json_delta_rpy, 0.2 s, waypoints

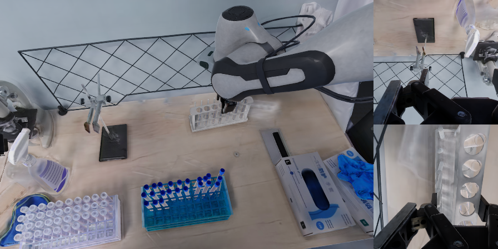R 615 -140 99, 4 -4 -100, -100 -7 -4, 55. L 351 357 402, 50 0 -86, 0 100 0, 88. Camera 135 48 735, 54 -7 -84, -13 -99 0

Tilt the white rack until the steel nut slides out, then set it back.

{"right": {"position": {"x": -13.8, "y": 2.7, "z": -12.5}, "rotation": {"roll": 2.0, "pitch": 3.5, "yaw": 0.1}, "grip": 0.18}}
